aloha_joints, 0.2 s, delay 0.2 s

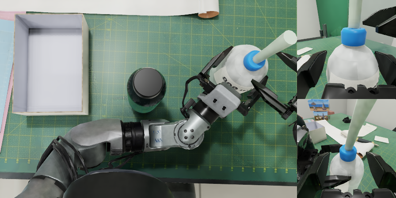R joints 12 -74 -19 -1 68 -5 57, 270 -238 194, 65 73 -21, 75 -66 1, 62. L joints -63 -6 -79 25 -41 -13 46, 286 -213 147, 76 -64 10, -64 -77 -1, 82. Camera 149 2 784, 10 -4 -99, 3 -100 5
[-1.101, -0.112, -1.385, 0.436, -0.715, -0.223, 0.797, 1.00, 0.216, -1.296, -0.340, -0.025, 1.186, -0.092, 1.001, 0.75]

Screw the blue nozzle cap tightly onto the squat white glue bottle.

[-1.109, -0.035, -1.403, 0.227, -0.706, -0.162, 0.894, 1.00, 0.345, -1.312, -0.513, -0.016, 1.242, -0.066, 1.077, 0.89]
